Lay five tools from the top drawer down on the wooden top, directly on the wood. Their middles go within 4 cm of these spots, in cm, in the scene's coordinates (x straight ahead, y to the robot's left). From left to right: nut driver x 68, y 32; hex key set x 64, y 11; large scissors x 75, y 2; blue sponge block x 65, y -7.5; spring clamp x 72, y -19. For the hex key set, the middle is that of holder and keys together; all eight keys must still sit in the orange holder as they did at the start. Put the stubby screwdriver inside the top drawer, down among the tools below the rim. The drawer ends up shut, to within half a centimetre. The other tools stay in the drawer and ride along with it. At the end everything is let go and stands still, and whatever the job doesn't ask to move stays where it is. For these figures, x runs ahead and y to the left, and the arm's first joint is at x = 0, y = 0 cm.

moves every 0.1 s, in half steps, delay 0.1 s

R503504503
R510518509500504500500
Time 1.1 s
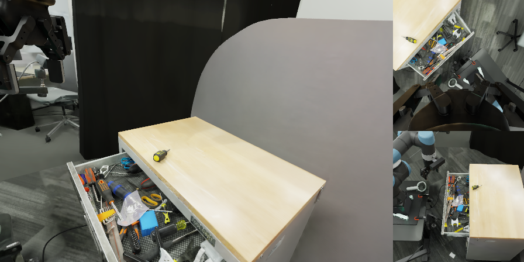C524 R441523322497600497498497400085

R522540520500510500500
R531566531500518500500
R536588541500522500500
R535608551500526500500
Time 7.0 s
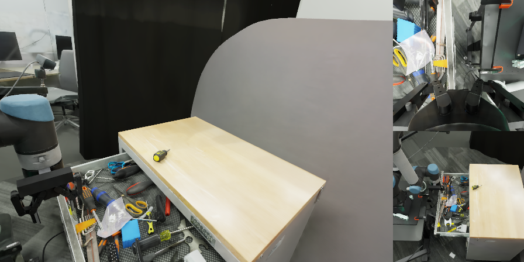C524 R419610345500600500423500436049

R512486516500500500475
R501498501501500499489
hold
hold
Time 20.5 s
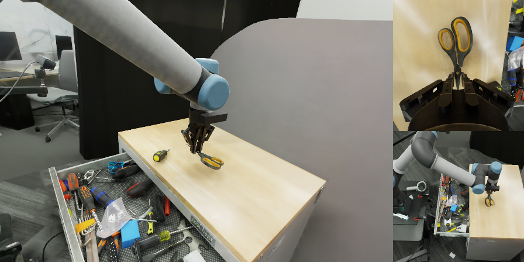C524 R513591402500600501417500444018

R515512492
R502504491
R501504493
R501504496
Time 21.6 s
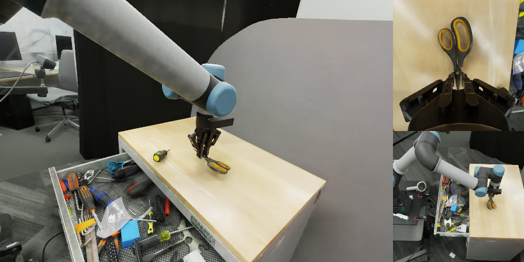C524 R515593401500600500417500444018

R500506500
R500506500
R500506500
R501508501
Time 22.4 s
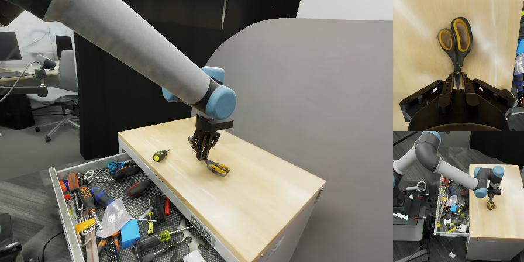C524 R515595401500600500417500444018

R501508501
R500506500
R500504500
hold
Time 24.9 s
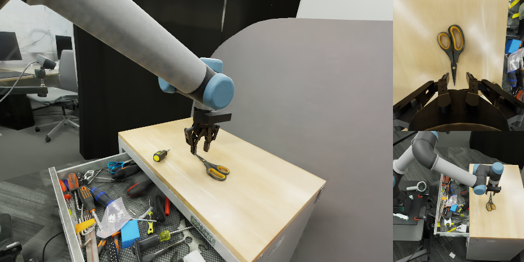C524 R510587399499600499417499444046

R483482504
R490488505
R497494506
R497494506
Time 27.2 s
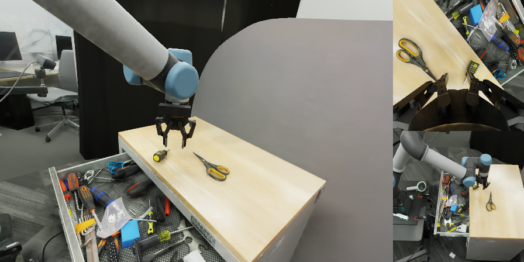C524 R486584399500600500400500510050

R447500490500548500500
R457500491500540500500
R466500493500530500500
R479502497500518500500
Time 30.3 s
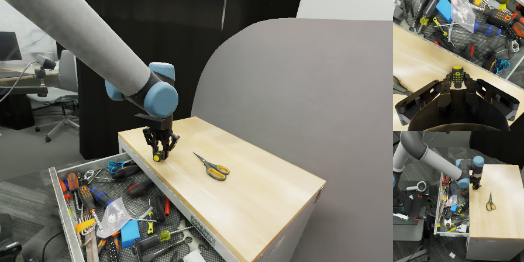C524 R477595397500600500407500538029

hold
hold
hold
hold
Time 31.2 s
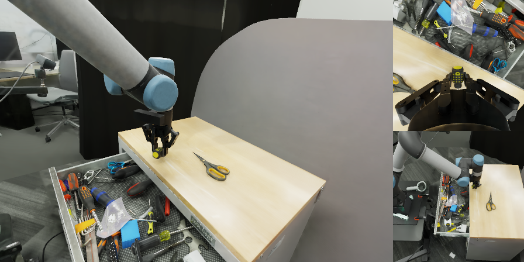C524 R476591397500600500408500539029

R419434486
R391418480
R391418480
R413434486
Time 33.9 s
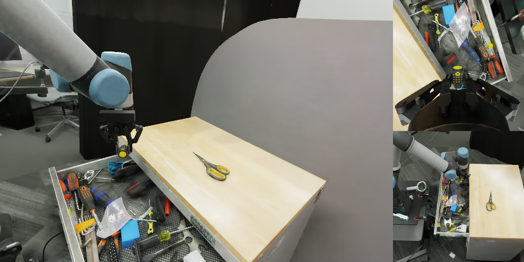C524 R445593392500600500405500467029

R471564490499438501490
R473560491500442500490
R474554490500446500490
R475546491500452500490
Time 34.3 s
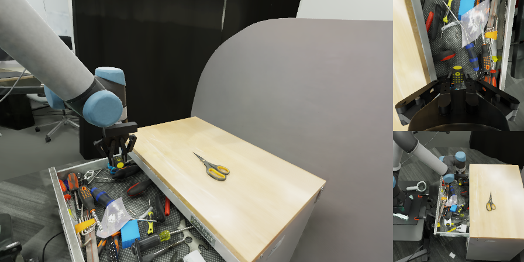C524 R440603391500600501424501435029

R480538490499462501490
R484530491499472501490
R491520495499482501490
R494512497500490500490
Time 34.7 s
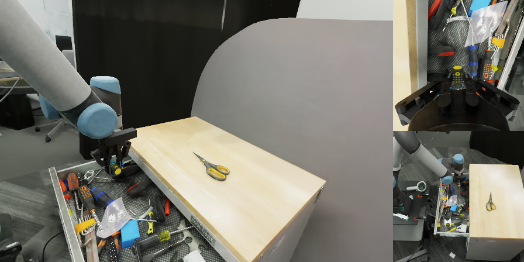C524 R438608389500600500438500422029

R499506499
R499506499
R499506499
R499506499
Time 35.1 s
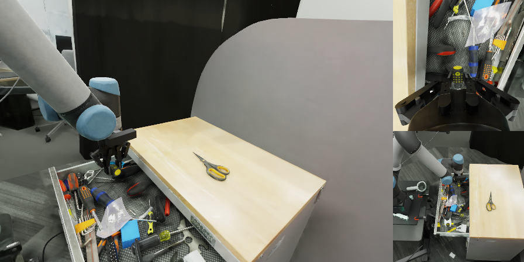C524 R437609389500600500439500421029

hold
hold
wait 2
R500512500
R500524500
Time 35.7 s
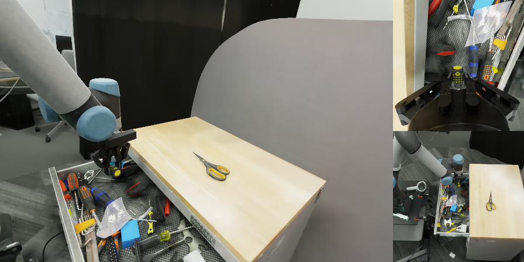C524 R437609389500600500439500421029

R500532500
R500530500
R499528499
R499524499
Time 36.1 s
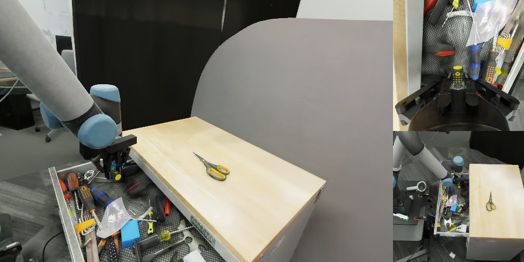C524 R437615389500600500439500421029

R499522499
R500520500
R500518500
R500516500
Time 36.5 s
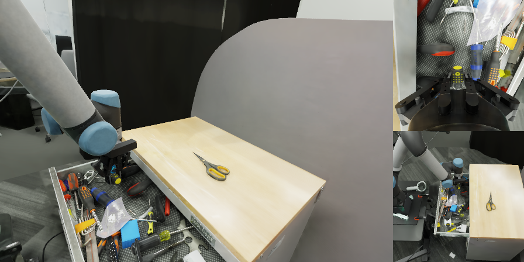C524 R437619389500600500439500421029

R500514500
R500514500
R501510501
R500508500
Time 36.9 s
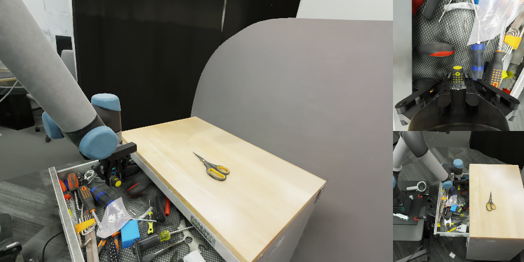C524 R437621389500600500439500421029

R501508501
R501508501
R501508501
R501506501
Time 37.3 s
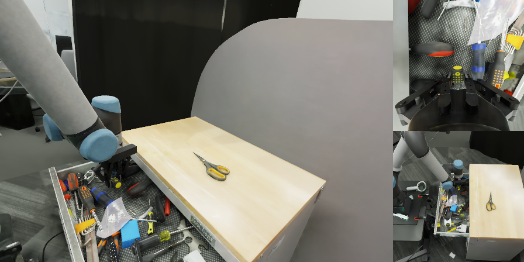C524 R437623389500600500439500421029

R501506501
R501506501
R501504501
R501504501
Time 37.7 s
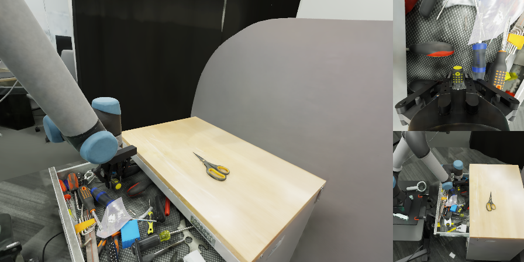C524 R437624389500600500439500421029

R501504501
R501506501
R501506501
R501506501
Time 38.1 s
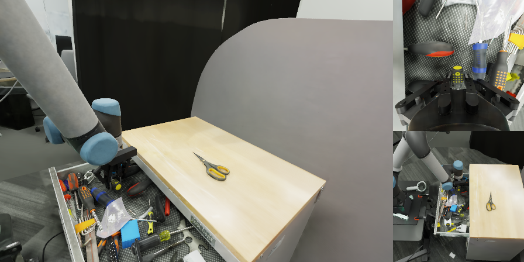C524 R437625389500600500439500421029

R501504501
R501504501
R501504501
hold
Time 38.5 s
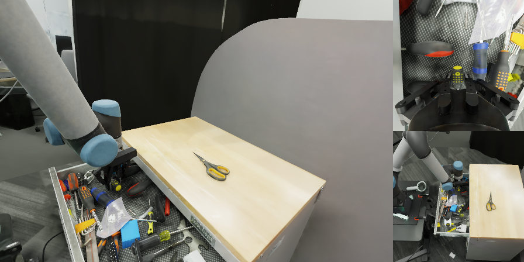C524 R437626389500600500439500421029

hold
hold
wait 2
R501498501500502500514
R501500501500502500513
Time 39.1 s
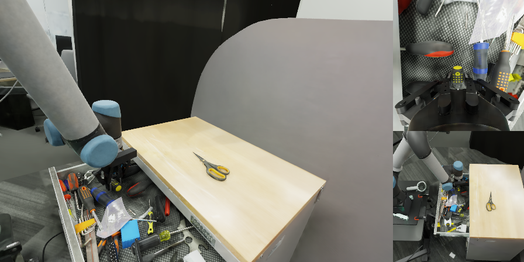C524 R437626389500600500439500421029

R501500501500500500513
R500500500500500500507
hold
hold
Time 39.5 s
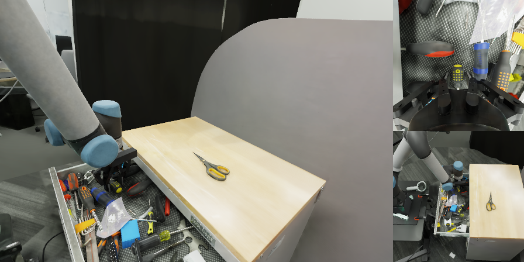C524 R437626389500600500439500421042

hold
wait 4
R499456499
R499414499
R492410488
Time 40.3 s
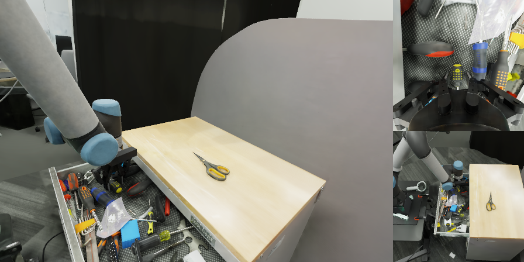C524 R437619389500600500439500421042

R487440475
R480468466
R483470465
R489482476
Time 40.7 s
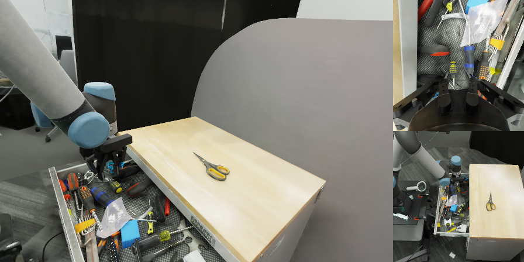C524 R434610384500600500439500421042

R497492489
hold
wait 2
R492502479500506500500
R467506435500520500500
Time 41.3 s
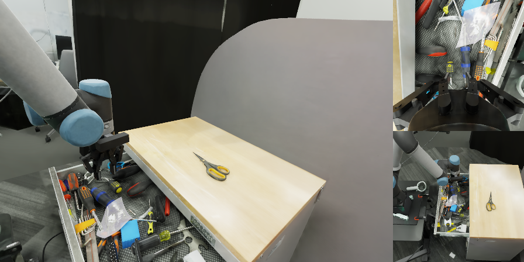C524 R433609383500600500438500421042

R444508395500532500500
R446506402500532500500
R472502448500518500500
R494500486
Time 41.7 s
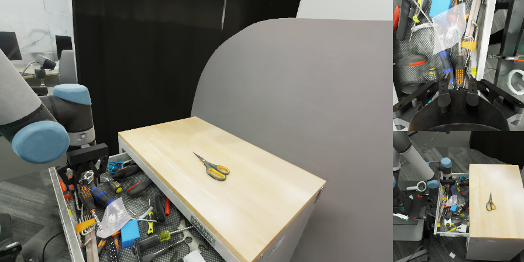C524 R425611367500600500426500433042

hold
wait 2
R501512501
R501524501
R501534499
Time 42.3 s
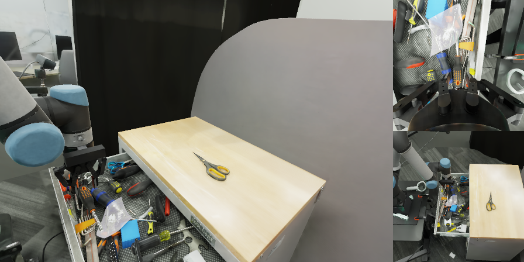C524 R425612367500600500426500433042

R500534497
R500532497
R499528499
R499522499
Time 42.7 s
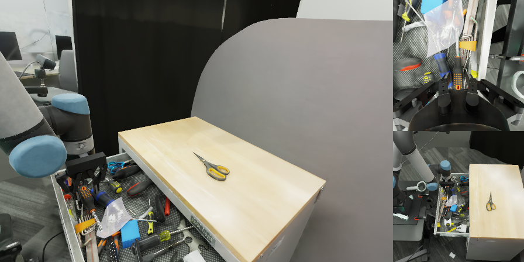C524 R425618367500600500426500433042

R499518499
R499516499
R499510499
R499506499
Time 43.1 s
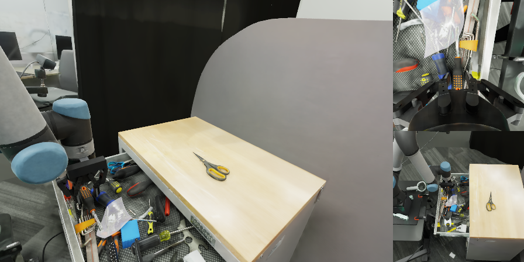C524 R425620367500600500426500433042

hold
hold
R500502500500502500460
R500502500500502500460
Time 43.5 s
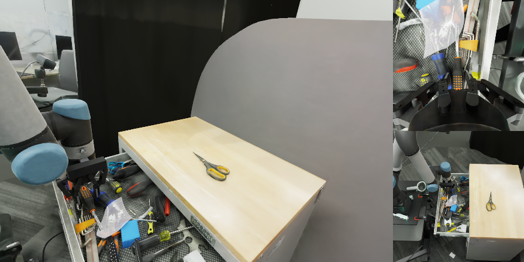C524 R425620367500600500426500433040

R500502500500500500460
R499500499500500500472
R499500499500500500471
R499500499500500500471
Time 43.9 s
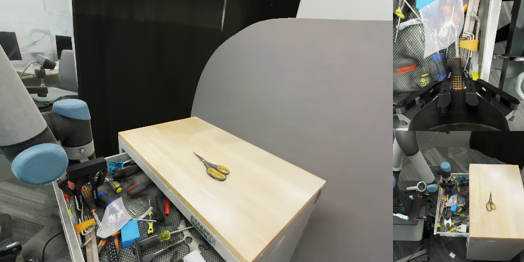C524 R425620367500600500425500434029

hold
hold
hold
hold
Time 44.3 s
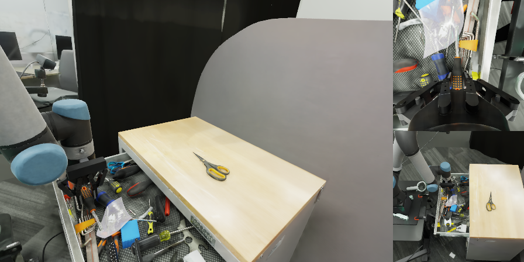C524 R425620367500600500425500433029

R501490499509500508490
R504480498519500517490
R498480509518500516490
R488488519507500507490
R479496527
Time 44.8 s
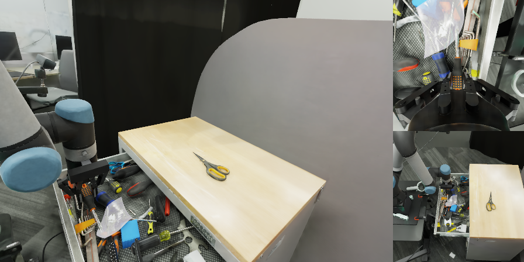C524 R424618368492599508425500433029

R479496527
R480496528
R481496526
R485494519
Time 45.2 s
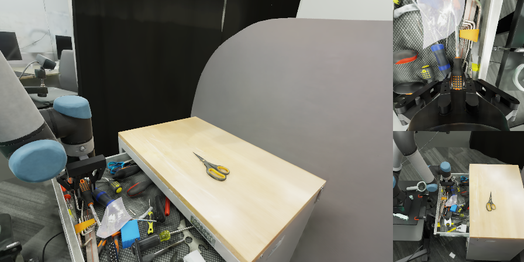C524 R421617372493599508425500434029

R489490515
R491448513
R491408516
R494372513
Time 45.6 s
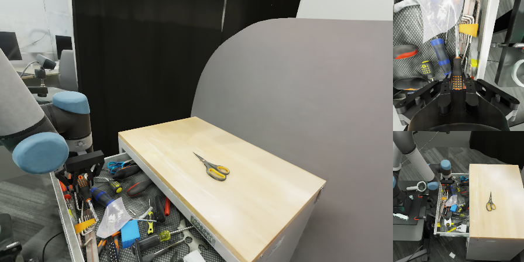C524 R419610374492599508425499434029

R498366509
R500402506
R500440506
R500482506
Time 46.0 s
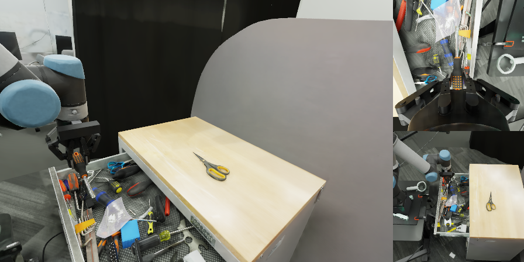C524 R418593375492599508425499434029

R500488506
R500496503
R500496503
R500496503
R502496504
R500496503
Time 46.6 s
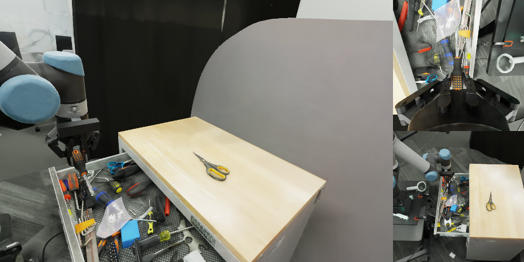C524 R418592375492599508425500433029

hold
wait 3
R504500504
R517496520499504501490
R533494541497510500490
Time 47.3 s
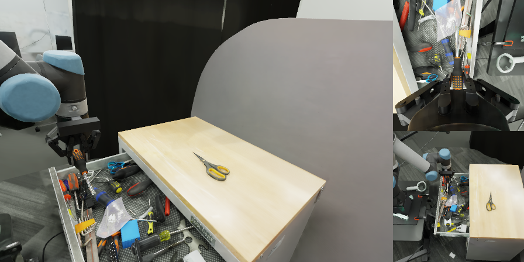C524 R419591376493599508425500434029

R551492565494516500490
R562492583492520500490
R574490600490524499490
R579490612489528498490
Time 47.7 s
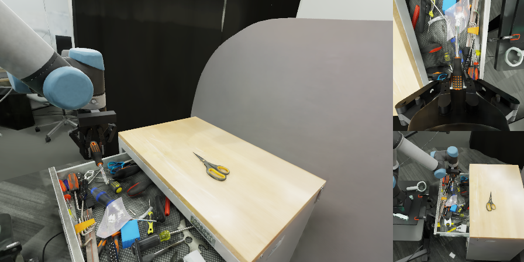C524 R430589390493600505418497443029

R581494622489530498490
R579496628489532498490
R576500628487532496490
R569502627487532496490
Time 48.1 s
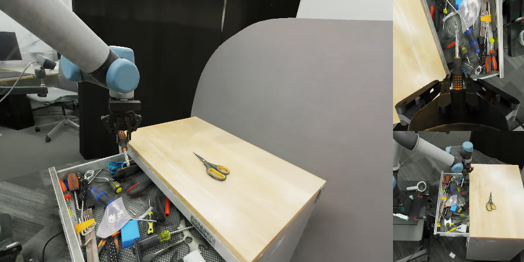C524 R444587413496600499408496460029

R561506620487532496490
R551508614488530495490
R543510601490528493490
R534512590490526493490
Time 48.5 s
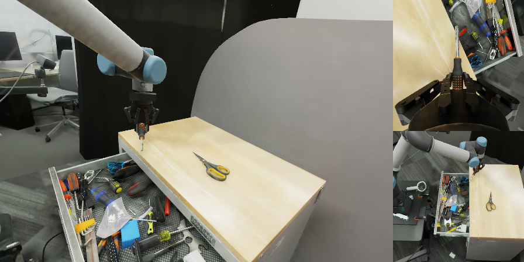C524 R454587434499600492402497478029

R526514575491524495490
R519514560493520496490
R512514543496514496490
R506512527497508497490
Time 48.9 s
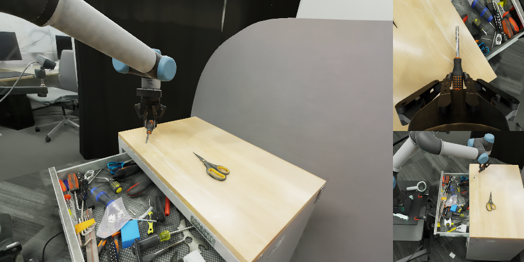C524 R459588446500599489400500491029

R501510511
R499506501
R500506497
R500506497
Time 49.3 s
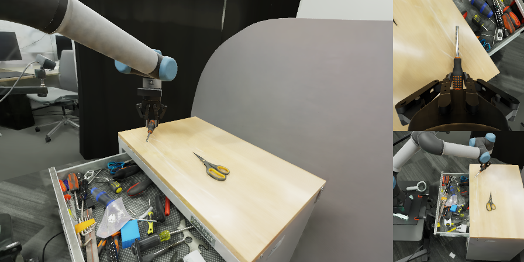C524 R459589447501599488400500493029

R501506499
R501506499
R500504500
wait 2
R501506499
R501508499
R500510500
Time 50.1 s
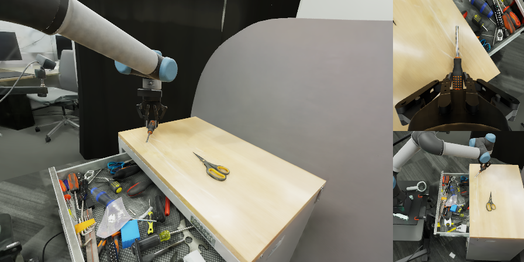C524 R459590447501599488400500493029

R500508500
R500508500
R500508500
R500508500
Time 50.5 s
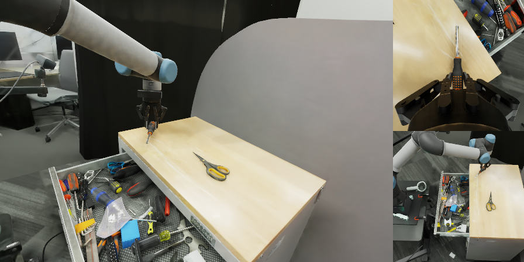C524 R459591447501599488400500493029

R500508500
R500508497
R500508497
R499508499
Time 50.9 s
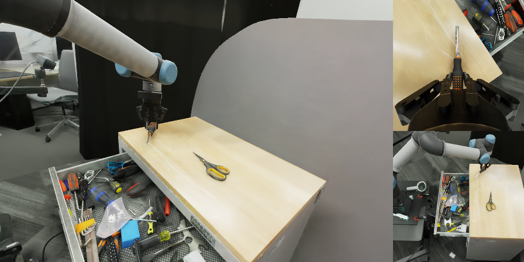C524 R459592447501599488400500493029

R501506501
R501508501
R500506500
R500506500
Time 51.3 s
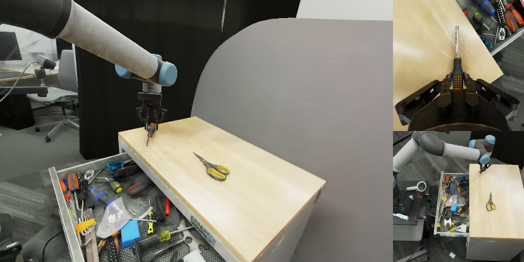C524 R459593447501599488400500493029

hold
hold
hold
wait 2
R500500500500500500515
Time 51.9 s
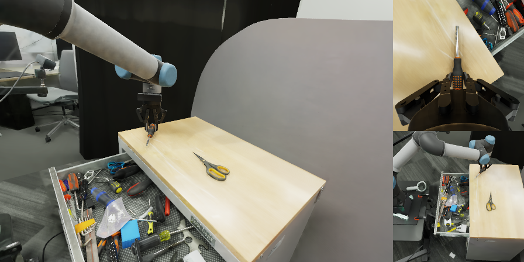C524 R459593447501599488400500493029

R500500500500500500515
R500500500500500500515
R500500500500500500509
hold
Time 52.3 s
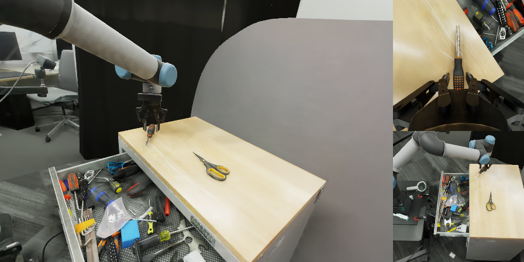C524 R459593447501599488400500493044

hold
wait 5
R500470497
R500442497
R498432485
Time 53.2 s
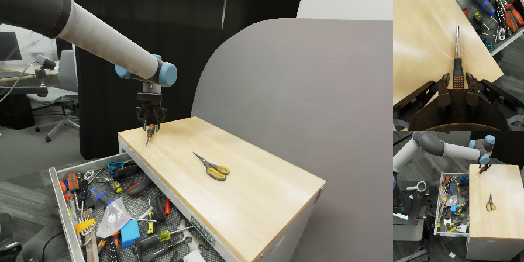C524 R458590447501599487400500493044

R496446475
R487442440500500500491
R482428416501500499491
R479420400501500499487
